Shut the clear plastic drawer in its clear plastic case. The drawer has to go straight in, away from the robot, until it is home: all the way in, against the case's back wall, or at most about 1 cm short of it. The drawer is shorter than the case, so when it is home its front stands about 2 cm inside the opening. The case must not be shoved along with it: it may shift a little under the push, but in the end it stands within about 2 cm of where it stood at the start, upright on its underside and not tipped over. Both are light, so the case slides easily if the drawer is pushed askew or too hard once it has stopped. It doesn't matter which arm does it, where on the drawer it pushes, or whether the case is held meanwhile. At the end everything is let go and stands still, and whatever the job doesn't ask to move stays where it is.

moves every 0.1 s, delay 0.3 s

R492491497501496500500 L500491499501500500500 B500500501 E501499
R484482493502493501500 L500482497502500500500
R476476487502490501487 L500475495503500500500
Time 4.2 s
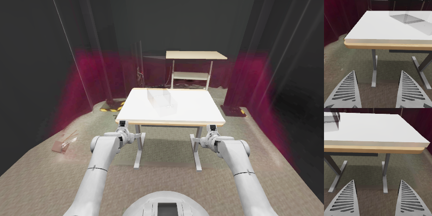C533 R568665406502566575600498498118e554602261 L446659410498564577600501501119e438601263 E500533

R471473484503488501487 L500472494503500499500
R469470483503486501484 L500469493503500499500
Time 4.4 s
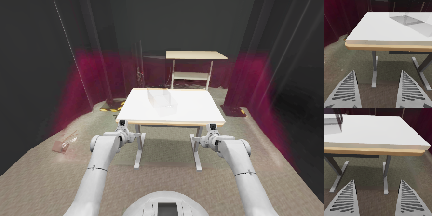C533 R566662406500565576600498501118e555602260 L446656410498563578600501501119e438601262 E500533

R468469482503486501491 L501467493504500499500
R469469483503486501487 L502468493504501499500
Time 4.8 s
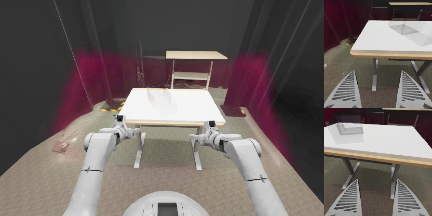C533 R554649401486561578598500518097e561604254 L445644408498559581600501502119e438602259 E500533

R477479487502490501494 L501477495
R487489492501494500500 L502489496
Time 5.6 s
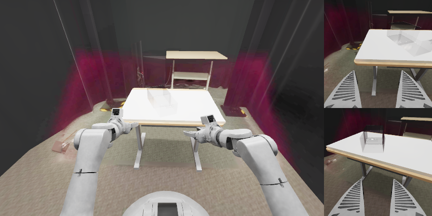C533 R541635395469557576593500538080e570604251 L446630405499555583600500501119e438603257 E500533

R499502499
hold
B504502501
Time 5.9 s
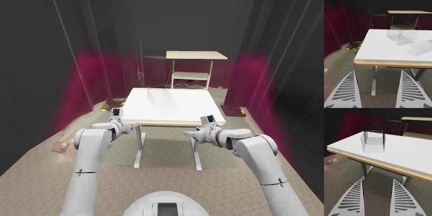C533 R541635394469557576593500538080e570604251 L446630405499555583600500501119e438603257 E500533

B509505501
B513507500
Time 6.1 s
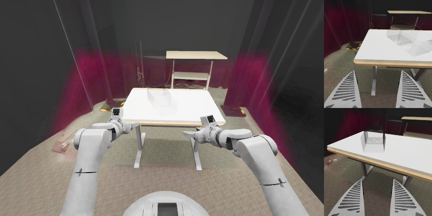C533 R541635394469557576592500538080e570604251 L446630405499555583600500501119e438603257 E500533

B517509500
B518511500
B519511500
B519512500
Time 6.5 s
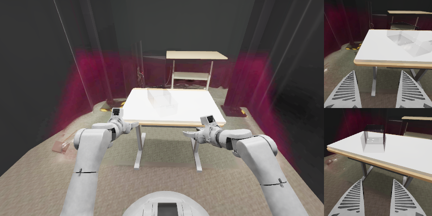C533 R541635394469557576592500538080e570604251 L446630405499555583600500501119e438603257 E500533

B519512500
B520512500
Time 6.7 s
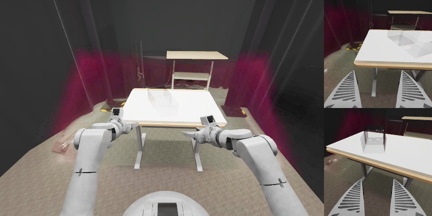C533 R541635394469557576592500538080e570604251 L446630405499555583600500501119e438603257 E500533

B520511500
B520511500
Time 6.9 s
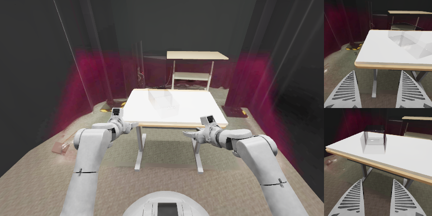C533 R541635394469557576592500538080e570604251 L446630405499555583600500501119e438603257 E500533

B520511500
B519511500
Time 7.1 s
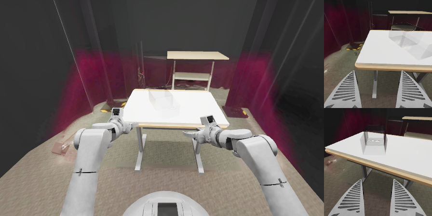C533 R541635394469557576592500538080e570604251 L446630405499555583600500501119e438603257 E500533

B519512500
B519512500
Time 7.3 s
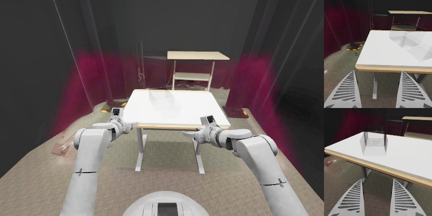C533 R541635394469557576592500538080e570604251 L446630405499555583600500501119e438603257 E500533

B519512500
B520512500
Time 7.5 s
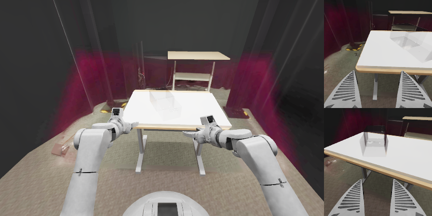C533 R541635394469557576592500538080e570604251 L446630405499555583600500501119e438603257 E500533

B520512500
B520511500
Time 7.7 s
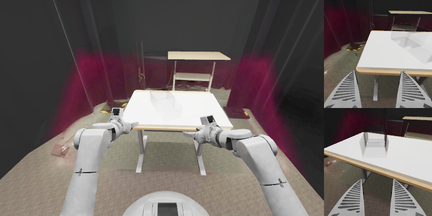C533 R541635394469557576592500538080e570604251 L446630405499555583600500501119e438603257 E500533

B520511500
B520511500
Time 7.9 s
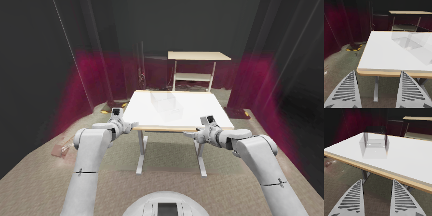C533 R541635394469557576592500538080e570604251 L446630405499555583600500501119e438603257 E500533

B519512500
B519512500
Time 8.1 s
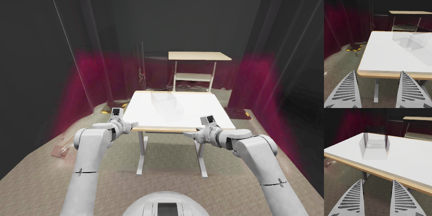C533 R541635394469557576592500538080e570604251 L446630405499555583600500501119e438603257 E500533

B519512500
B519512500
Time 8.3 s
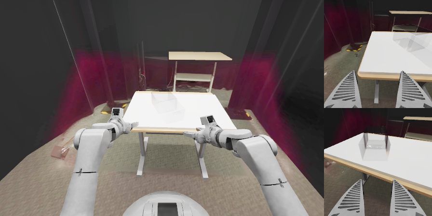C533 R541635394469557576592500538080e570604251 L446630405499555583600500501119e438603257 E500533

B520511500
B520511500
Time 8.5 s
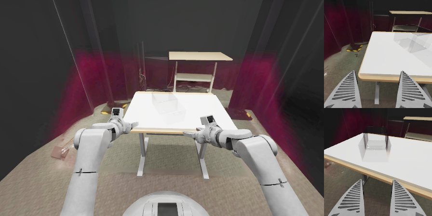C533 R541635394469557576592500538080e570604251 L446630405499555583600500501119e438603257 E500533

B520511500
B520512500
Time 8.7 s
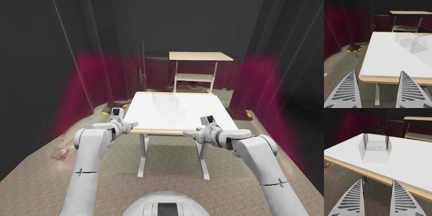C533 R541635394469557576592500538080e570604251 L446630405499555583600500501119e438603257 E500533

B519512500
B519512500
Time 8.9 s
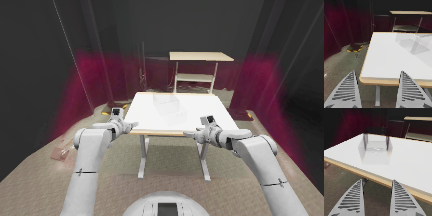C533 R541635394469557576592500538080e570604251 L446630405499555583600500501119e438603257 E500533

B519512500
B520511500
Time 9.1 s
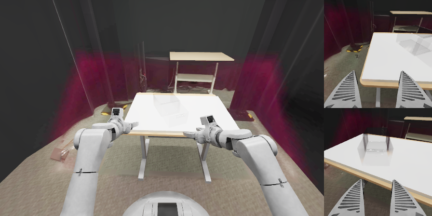C533 R541635394469557576592500538080e570604251 L446630405499555583600500501119e438603257 E500533

B520511500
B520511500
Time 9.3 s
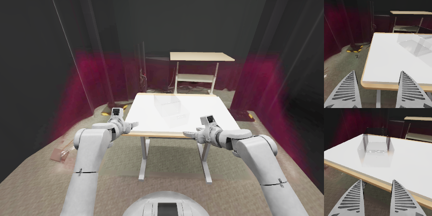C533 R541635394469557576592500538080e570604251 L446630405499555583600500501119e438603257 E500533

B520512500
B519512500
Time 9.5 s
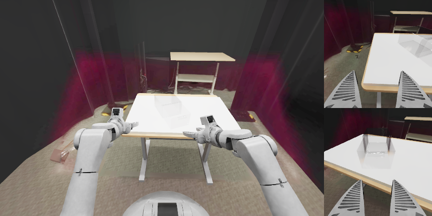C533 R541635394469557576592500538080e570604251 L446630405499555583600500501119e438603257 E500533

B519512500
B515509500
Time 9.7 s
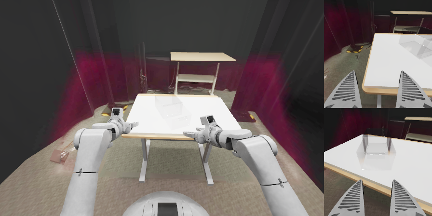C533 R541635394469557576592500538080e570604251 L446630405499555583600500501119e438603257 E500533

B511507500
B507505500
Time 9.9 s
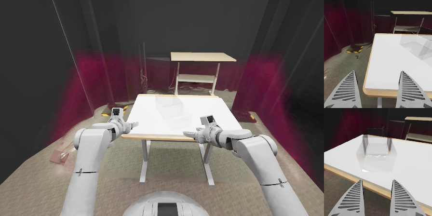C533 R541635394469557576592500538080e570604251 L446630405499555583600500501119e438603257 E500533

B504503500
hold
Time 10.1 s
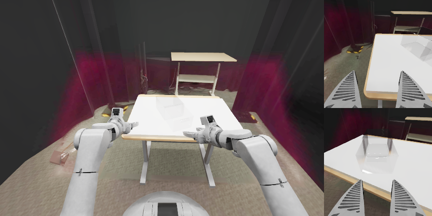C533 R541635394469557576592500538080e570604251 L446630405499555583600500501119e438603257 E500533

hold
hold
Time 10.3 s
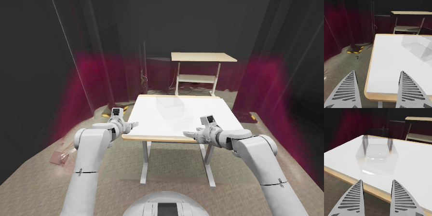C533 R541635394469557576592500538080e570604251 L446630405499555583600500501119e438603257 E500533

R495508512
R490515523
R494508520
R496503522
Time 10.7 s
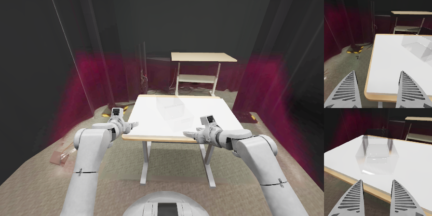C533 R539637395468558575592501539080e569604252 L446630405499555583600500501119e438603257 E500533

R493505528
R492501530
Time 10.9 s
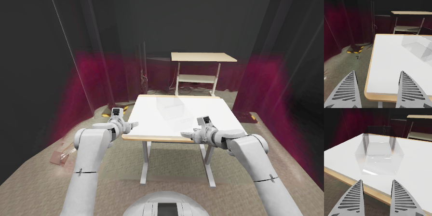C533 R537640398468558575592501539080e568604254 L446630405499555583600500501119e438603257 E500533

R494496527
R493495530
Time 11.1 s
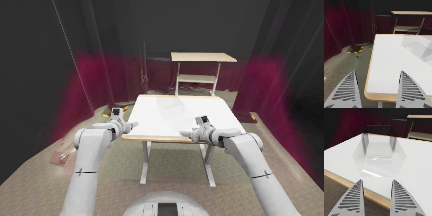C533 R535642403468558575592501539080e567603259 L446630405499555583600500501119e438603257 E500533

R491496534
R490494536
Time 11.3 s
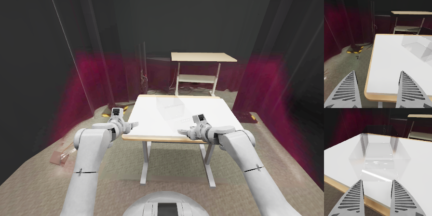C533 R534642407468558575592501539080e565603262 L446630405499555583600500501119e438603257 E500533

R490493536
R490494537
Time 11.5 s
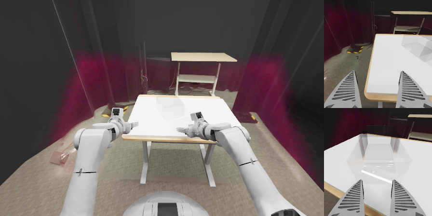C533 R532643412468558575592501539080e564601267 L446630405499555583600500501119e438603257 E500533

R490494536
R490493536
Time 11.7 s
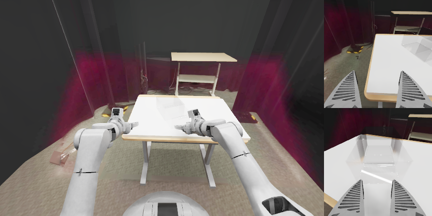C533 R529643418468558575592501539080e561600273 L446630405499555583600500501119e438603257 E500533

R490493534
R494493524
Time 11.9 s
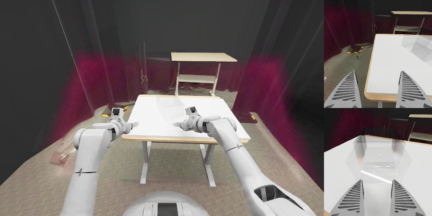C533 R526643426468558575592501539080e559596280 L446630405499555583600500501119e438603257 E500533

R495494520
R495496520
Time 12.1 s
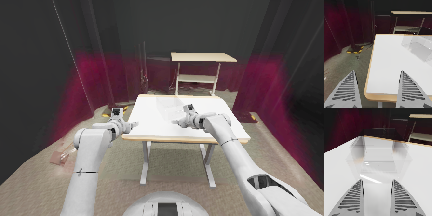C533 R524643432468558575592501539080e557593285 L446630405499555583600500501119e438603257 E500533

R495495520
R496494517
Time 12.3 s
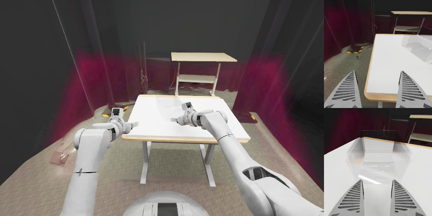C533 R523642435468558575592501538080e555591288 L446630405499555583600500501119e438603257 E500533

R499495511
R499495510
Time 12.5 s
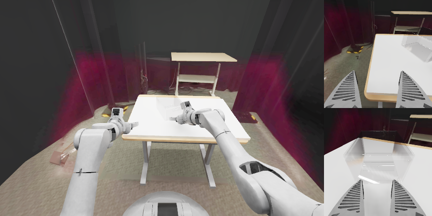C533 R522642438468558575592501538080e554590290 L446630405499555583600500501119e438603257 E500533

R499497510
R498496509
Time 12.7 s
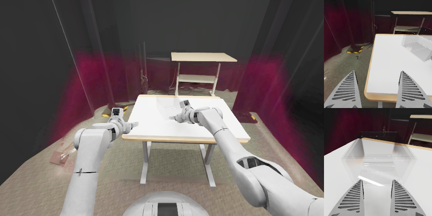C533 R521642441468557575592501538080e553588293 L446630405499555583600500501119e438603257 E500533

R499496508
R499496508
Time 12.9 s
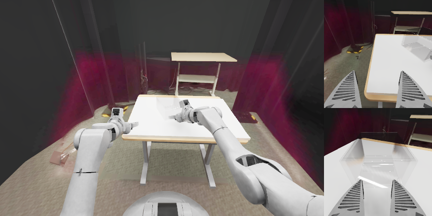C533 R521642442468557575592501538080e553587294 L446630405499555583600500501119e438603257 E500533

R500497506
R500497506
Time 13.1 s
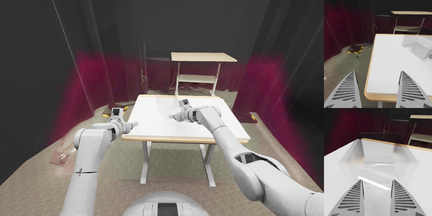C533 R520642443468557575592501538080e552586295 L446630405499555583600500501119e438603257 E500533

R500497507
R500496507
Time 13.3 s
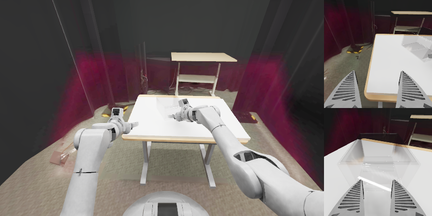C533 R520642444468557575592501538080e552585296 L446630405499555583600500501119e438603257 E500533

R500496505
R501497503
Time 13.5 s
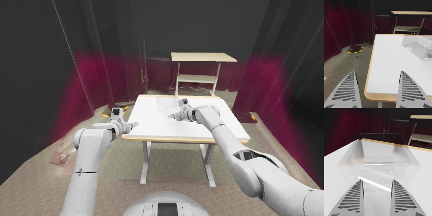C533 R519642444468557575592501538080e552584297 L446630405499555583600500501119e438603257 E500533

R501497503
R501497503
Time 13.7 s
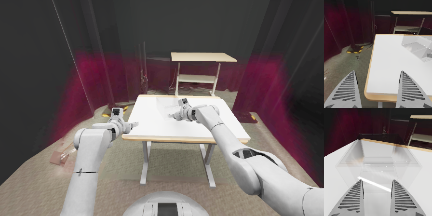C533 R519642445468557575592501538080e552584297 L446630405499555583600500501119e438603257 E500533

R501498502
R500498501
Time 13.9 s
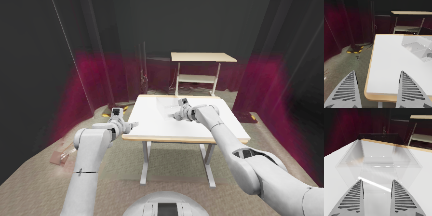C533 R519642445468557575592501538080e551584297 L446630405499555583600500501119e438603257 E500533

R500499501
hold
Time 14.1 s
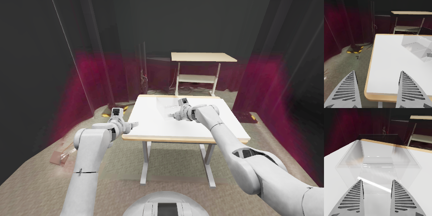C533 R519641446469557576592500538080e552584297 L446630405499555583600500501119e438603257 E500533

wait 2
R503498492
R507496484
R513492469
R517485460
R519480457499501500522
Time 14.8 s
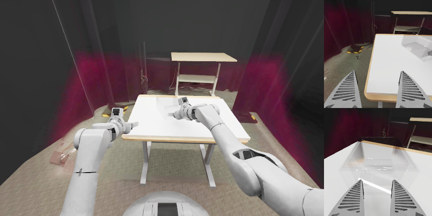C533 R520638444468556577592499538080e553586294 L446630405499555583600500501119e438603257 E500533

R518479457498501501522
R514484464498500501531
